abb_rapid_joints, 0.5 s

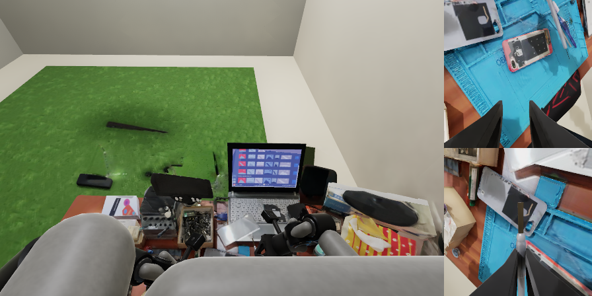R joints 21 24 -14 -107 26 68 -17, 313 -59 118, 1 57 -82, 21 -81 -55, 7. L joints 29 60 -20 -125 43 44 -20, 223 99 157, 1 -66 -75, -42 -68 60, 25. Torso joints 433. Base. Camera 64 60 864, 70 0 -72, 0 -100 0
T_ROB_R: MoveAbsJ [20.8,24.1,-14.4,-106.8,26.5,67.7,-16.8], vmax, fine, tool0;
T_ROB_R: g_MoveTo 7.2;
T_ROB_L: MoveAbsJ [28.7,60.1,-19.6,-124.6,42.8,44.3,-19.5], vmax, fine, tool0;
T_ROB_L: g_MoveTo 25.4;
Set_torso [433.1];
Set_base [0.0,0.0,0.0];

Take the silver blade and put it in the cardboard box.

T_ROB_R: MoveAbsJ [23.1,21.4,-9.8,-106.7,31.8,68.8,-19.2], vmax, fine, tool0;
T_ROB_R: g_MoveTo 0.0;
T_ROB_L: MoveAbsJ [31.0,50.1,-16.9,-122.3,55.0,48.0,-11.0], vmax, fine, tool0;
T_ROB_L: g_MoveTo 25.8;
